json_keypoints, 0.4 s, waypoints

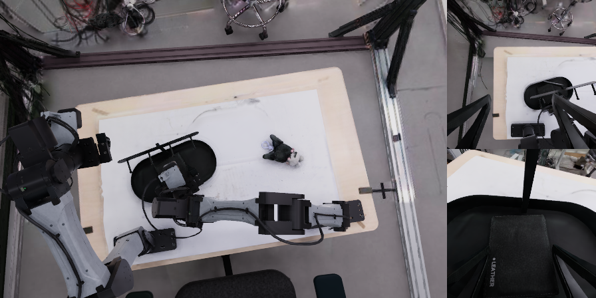R 202 185 25, 69 23 -69, 36 -93 4, 97. L 273 352 308, 46 -1 -89, 1 -100 2, 98. Camera 74 40 1040, 19 -3 -98, -15 -99 0
{"right": {"points": [119.0, 156.6, 107.0, 180.9, 239.2, 22.3, 222.6, 129.9, 27.1]}, "left": {"points": [217.3, 353.9, 414.5, 273.6, 293.1, 309.4, 272.2, 411.3, 306.9]}}

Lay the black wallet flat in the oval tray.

{"right": {"points": [82.5, 143.1, 157.1, 143.8, 233.2, 79.7, 186.0, 122.9, 74.9]}}
